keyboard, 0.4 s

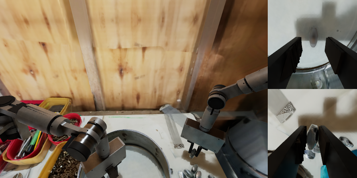R 272 571 323, 1 100 0, 84 -1 -55, 20. L -101 568 223, 0 100 0, -76 0 -65, 42. Base. Camera 637, 0 57 82, 100 1 0

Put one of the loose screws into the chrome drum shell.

R> a38 r69 s27 q15 x20 L> a17 r63 w14 q14 x26
